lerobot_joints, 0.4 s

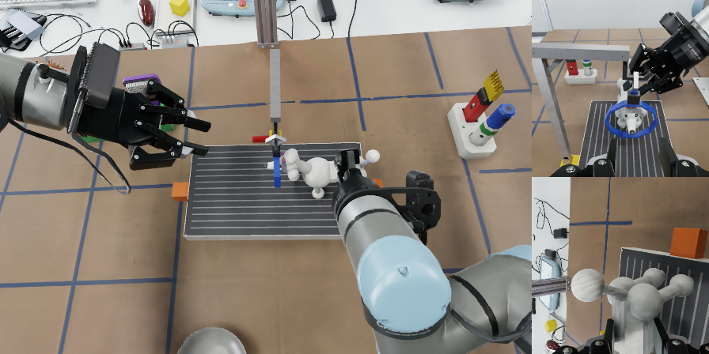R joints 112 -99 134 -168 -105 101, 450 -125 258, 70 1 -71, -71 -9 -70, 36. L joints -79 -87 -102 -103 34 115, 466 98 376, -4 -86 -51, -100 4 1, 40. Camera 203 -18 813, 41 4 -91, -2 -100 -6
{"right_j1.pos": 111.7, "right_j2.pos": -98.5, "right_j3.pos": 133.8, "right_j4.pos": -168.4, "right_j5.pos": -104.9, "right_j6.pos": 100.6, "right_grip.pos": 41, "left_j1.pos": -79.3, "left_j2.pos": -87.3, "left_j3.pos": -101.9, "left_j4.pos": -102.8, "left_j5.pos": 33.8, "left_j6.pos": 114.6, "left_grip.pos": 45}

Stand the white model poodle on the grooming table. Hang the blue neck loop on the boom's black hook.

{"right_j1.pos": 117.1, "right_j2.pos": -94.2, "right_j3.pos": 130.4, "right_j4.pos": -168.8, "right_j5.pos": -107.3, "right_j6.pos": 106.4, "right_grip.pos": 0, "left_j1.pos": -79.3, "left_j2.pos": -87.3, "left_j3.pos": -101.9, "left_j4.pos": -102.8, "left_j5.pos": 33.8, "left_j6.pos": 114.6, "left_grip.pos": 46}
